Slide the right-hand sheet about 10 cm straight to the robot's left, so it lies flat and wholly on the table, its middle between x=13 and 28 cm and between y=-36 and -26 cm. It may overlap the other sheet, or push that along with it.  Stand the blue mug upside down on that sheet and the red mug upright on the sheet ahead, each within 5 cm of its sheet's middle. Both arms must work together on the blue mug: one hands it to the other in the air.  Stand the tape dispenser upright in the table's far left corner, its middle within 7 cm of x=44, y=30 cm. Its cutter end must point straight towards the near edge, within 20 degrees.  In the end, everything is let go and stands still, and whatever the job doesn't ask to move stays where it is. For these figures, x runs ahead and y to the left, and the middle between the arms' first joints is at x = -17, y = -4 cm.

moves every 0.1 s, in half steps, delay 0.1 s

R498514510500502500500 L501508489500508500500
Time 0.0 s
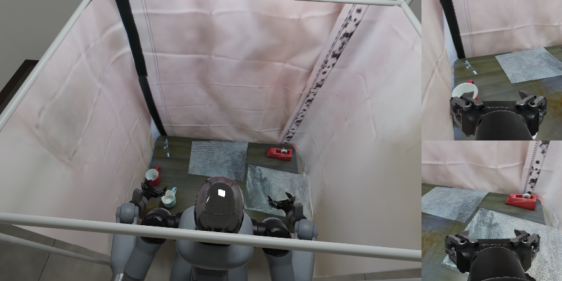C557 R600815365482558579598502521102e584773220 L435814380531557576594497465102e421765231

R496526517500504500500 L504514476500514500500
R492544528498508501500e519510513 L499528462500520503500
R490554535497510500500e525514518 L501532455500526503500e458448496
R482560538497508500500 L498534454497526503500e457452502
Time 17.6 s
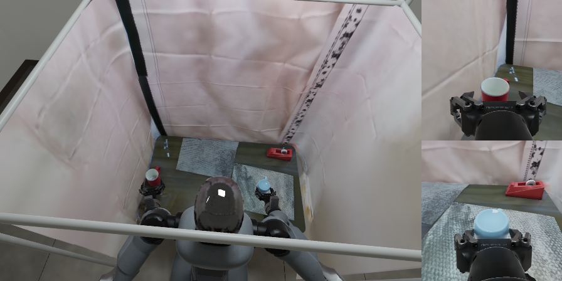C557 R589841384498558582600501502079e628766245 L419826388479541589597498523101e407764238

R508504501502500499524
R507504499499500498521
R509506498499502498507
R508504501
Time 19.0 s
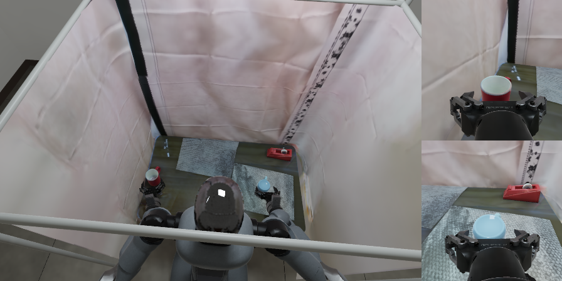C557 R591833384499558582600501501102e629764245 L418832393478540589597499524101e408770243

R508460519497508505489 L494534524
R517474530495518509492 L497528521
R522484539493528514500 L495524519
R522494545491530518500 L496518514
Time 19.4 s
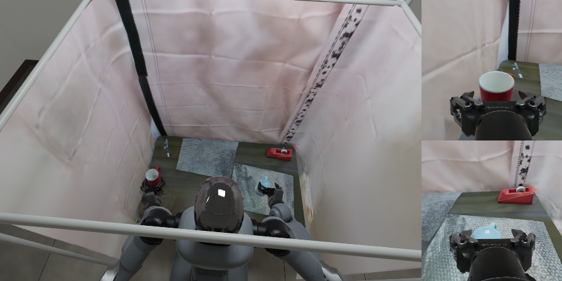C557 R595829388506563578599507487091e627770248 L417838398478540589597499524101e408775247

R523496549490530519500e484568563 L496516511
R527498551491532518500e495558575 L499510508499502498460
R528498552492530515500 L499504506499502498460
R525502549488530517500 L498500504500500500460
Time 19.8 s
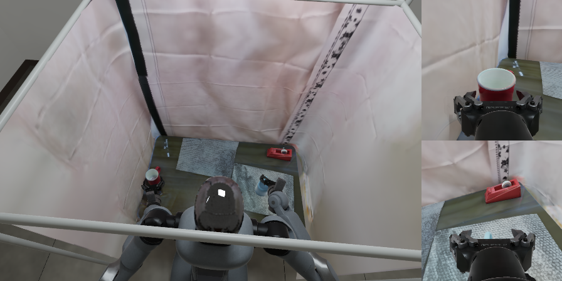C557 R600829397514570570592518464091e623783261 L416841399479541589597499523079e407777249

R527500551490530519500e489546587 L497500503500500500460
R526500553491530518500e504526593 L500484503500500500460
R532502551489530515500 L503468503500500500460e504496492
R527502551490532516500 L522452513503504500490e500498497
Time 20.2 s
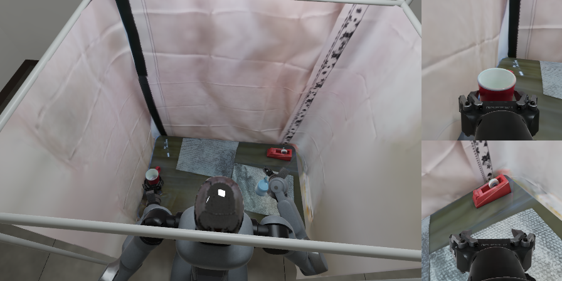C557 R606831406519578559578524442091e620792278 L416840399479543588597500523079e407777250

R527502551491532518500e500510591 L536444525504510499490
R527504551490532519500e514494592 L552458535504514499490
R538502549489530515500 L562472540504514499490
R531502550488530517500 L567484540503516500490
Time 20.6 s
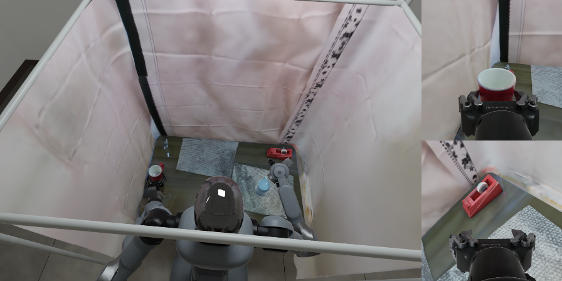C557 R612832415521585548559528424091e620793296 L426834404486542590599499516079e406778253

R527504548488532517500e518472587 L566488539503516500490
R528502549490532519500e561432582 L563490538503516500490
R541502546487532513500 L563494538502516499490
R544504547487532513500 L563492538503516500490
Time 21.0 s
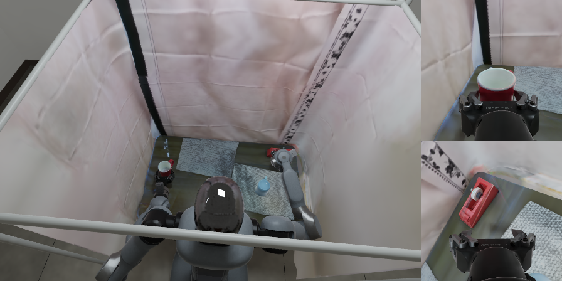C557 R616833424518592535535528410091e624786312 L439833412497542591600499504079e405784260

R536504546487532516500 L562492537503516500490e507528536
R540504545487532516500e522436573 L562494537502516499490e510528536
R540502545489532515500 L560494538502516499490
R539502543487530513500 L563494538503516500490
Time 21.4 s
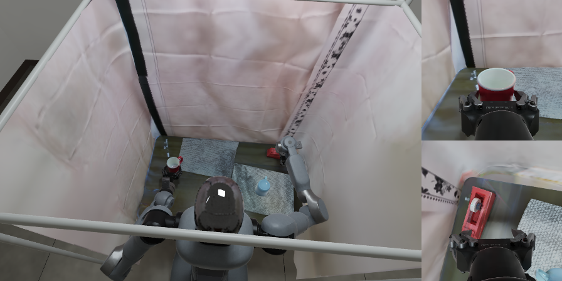C557 R623834433513596524511522403091e627775327 L452833419507542590600499492079e406789269

R526506541487528516500e491454567 L563494538503516500490
R529504538490526513500 L562494537502516499490
R528504534492524512500 L560492538502514499490
R517504527493520511500 L562492537503514500490
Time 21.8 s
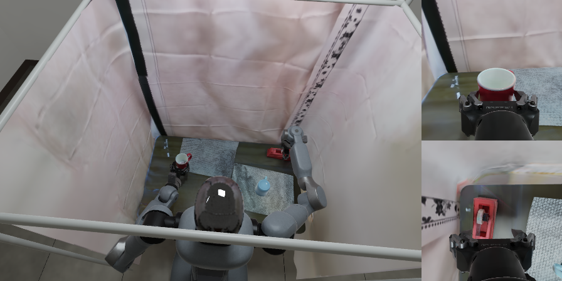C557 R627835440506599514491515402091e625768339 L465834426517542589598499481079e407793279

R515504524494518508500 L565494537503516500490
R513502518494514508500e493464535 L562496537502516499490
R510502515495512507500e499462530 L560494538502514499490
R518500509497508500500 L561494535502514499490
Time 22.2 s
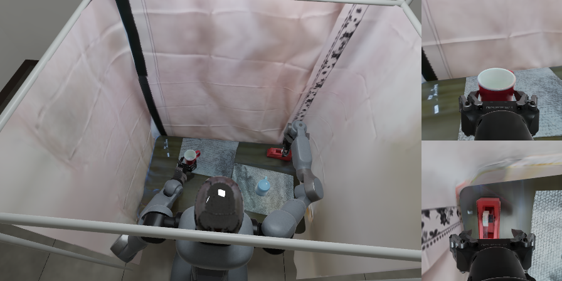C557 R629835444502600510480510403091e622763346 L478834433527542587596499471079e409797289

R507500505 L561494535502516499490
R497500503 L555494535502514499490
L551494533503512500490
Re510488497 L549496527502512499490
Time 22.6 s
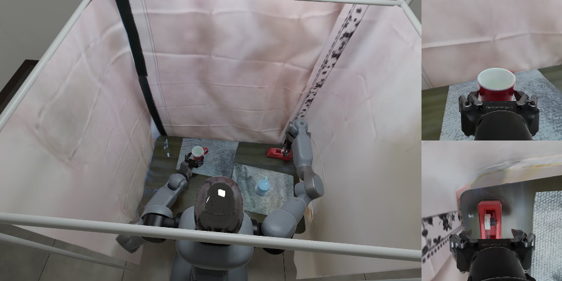C557 R630835445502600509478509403091e622761347 L490834439536541584592499461079e412800299

Re512486498 L542496525502510499490
R507498502 L523492518
L522492513502506499490
L526494515502506499490e496496529
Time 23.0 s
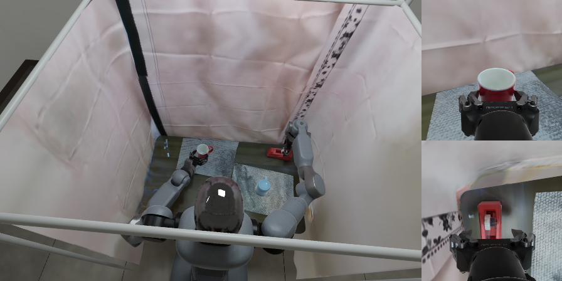C557 R630835445502600509478509403091e623760347 L497834442541542581590499456079e413801305

L521492516e496494529
L516492513502504499490
L515490511
L512490511502504499490
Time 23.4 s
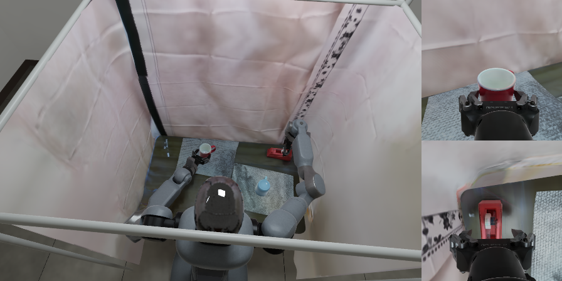C557 R630836445502600509479509403091e623759348 L500834444543542580589499453079e413800309

L514492507
L512492508
L512492508502504499490
L511490509e494494518
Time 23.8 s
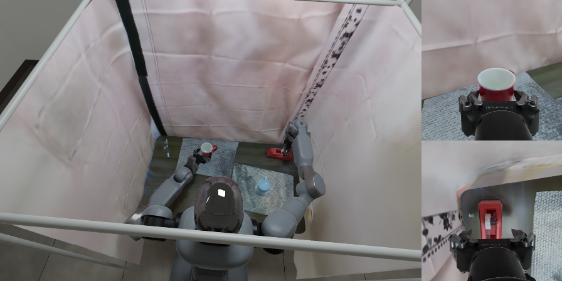C557 R630836445502600509479509403091e623759347 L503835445545542579587499451079e414800311

L505490509
Re507494496 L504488505
Re507494496 L503490503
R504498499 L501490504
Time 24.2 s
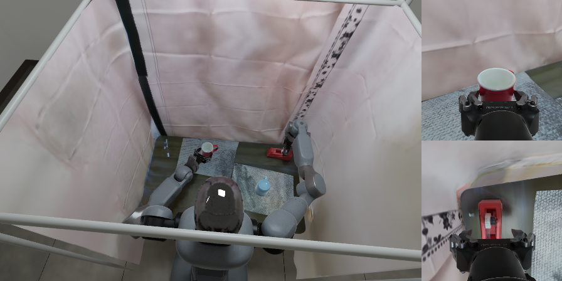C557 R630835445502600509478509403091e623759347 L503835446545542579587499451079e413800313

L501490504
L501490504
L501492502
L501494502
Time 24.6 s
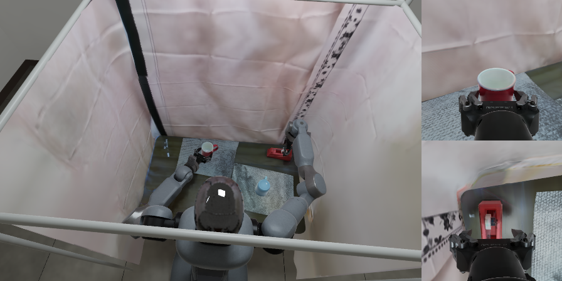C557 R630835445502600509478509403091e624758347 L503834446545542579587499451079e413800313

L501494502
L498496501
hold
hold
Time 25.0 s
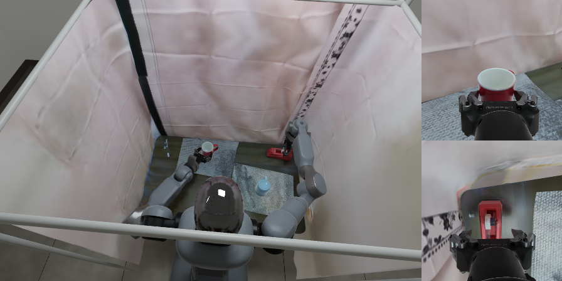C557 R630835445502600509478509403091e624758347 L503834446545541579587499451079e413800313

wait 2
R503514500 L502508499
R507530502500498500500 L500518500
R506544501 L500526500
R501550502 L500528497
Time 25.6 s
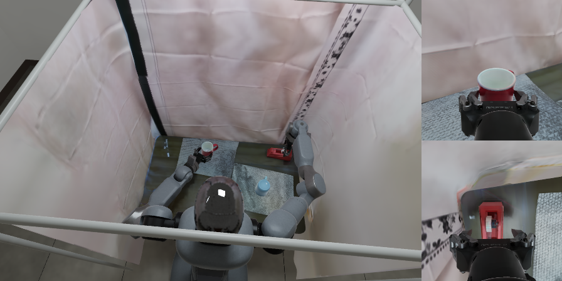C557 R632840445502600510479510403091e622759348 L503835447545541579587499451079e414800313

R500546500 L502524496
R499542498 L500522497
R500536500 L502518496
R497532500 L500514497
